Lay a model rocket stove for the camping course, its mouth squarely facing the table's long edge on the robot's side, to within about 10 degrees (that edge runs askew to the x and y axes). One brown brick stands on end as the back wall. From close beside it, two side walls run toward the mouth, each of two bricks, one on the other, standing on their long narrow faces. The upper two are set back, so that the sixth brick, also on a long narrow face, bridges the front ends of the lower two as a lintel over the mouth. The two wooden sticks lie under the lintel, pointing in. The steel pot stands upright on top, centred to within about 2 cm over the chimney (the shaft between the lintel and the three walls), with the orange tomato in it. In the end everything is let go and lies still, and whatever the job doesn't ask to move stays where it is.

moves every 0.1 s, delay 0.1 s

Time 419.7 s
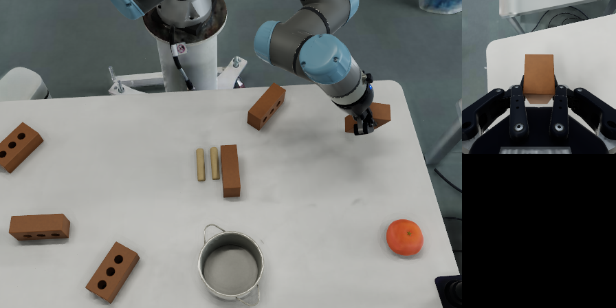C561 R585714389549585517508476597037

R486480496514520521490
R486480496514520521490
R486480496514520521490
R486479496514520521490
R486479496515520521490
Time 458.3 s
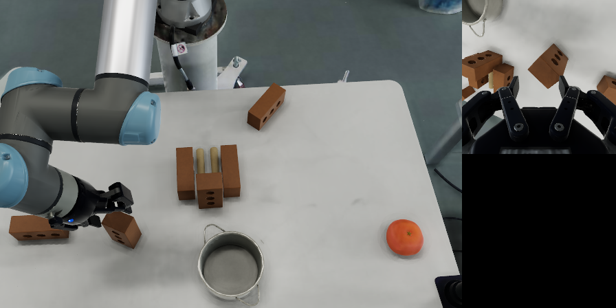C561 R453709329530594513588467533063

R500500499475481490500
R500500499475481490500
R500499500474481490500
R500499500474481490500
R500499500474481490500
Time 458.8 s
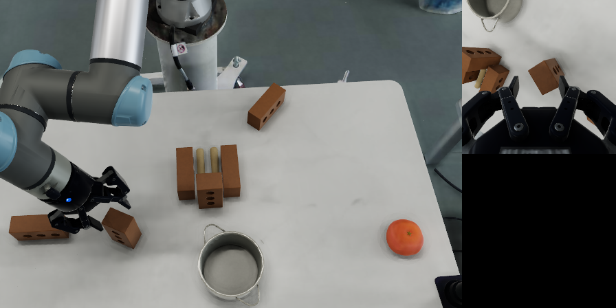C561 R453709329540592495576470558063

R500499500474481490500
R500499500475481490500
R500499500475481490500
R500499500475481490500
R500499500475481490500
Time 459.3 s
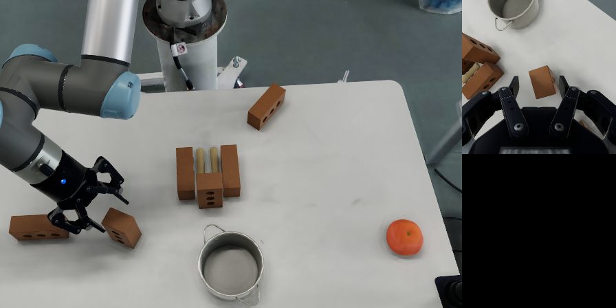C561 R453709329551584480560482578063

R500500500474481490500
R500501500475481490500
R500501500481485493500
R500501500487490495500
R500501500493494497500
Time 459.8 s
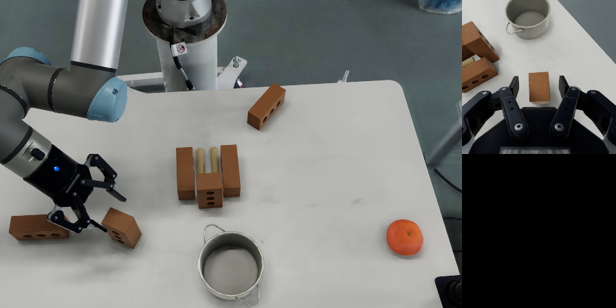C561 R453708329563572472543498590063

R500502500496497499500
R500502500
R499502500
R499502500
hold
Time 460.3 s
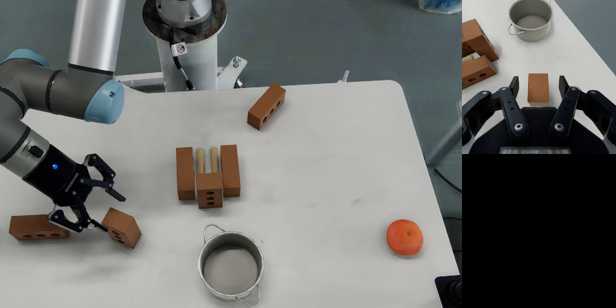C561 R453708329564571471540501591063

hold
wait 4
R500506500
R500511501
R500516501
R501518501
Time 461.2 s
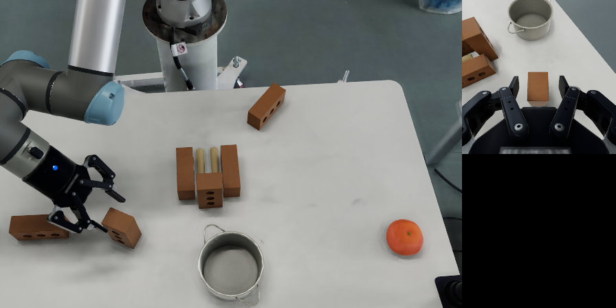C561 R453710329564571471541500591063

R501519501
R501518500
R501515500
R500514500
R500512500
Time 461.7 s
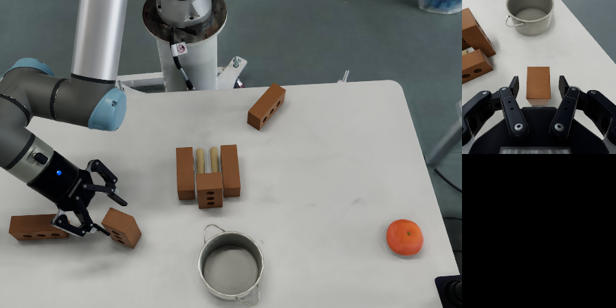C561 R453715329564571471541500591063

R500512501
R501511501
R501510501
R501509500
R501508500
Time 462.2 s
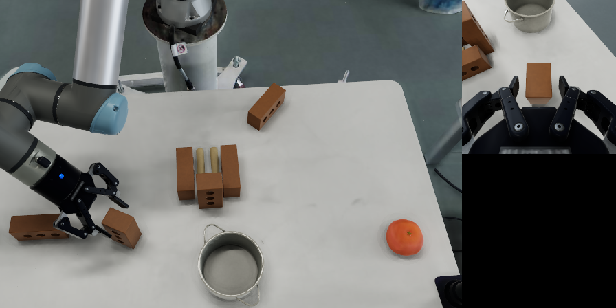C561 R453718329564571471541500591063

R500508500
R500507500
R500507500
R501506500
R501505500
